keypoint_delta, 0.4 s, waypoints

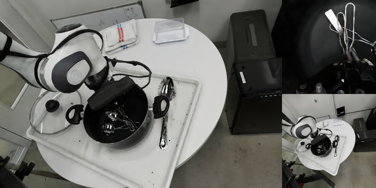R -234 555 332, 6 98 -17, -87 -3 -49, 5. Camera 615, -23 79 56, 96 27 0

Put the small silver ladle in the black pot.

R502515503502499502510500507
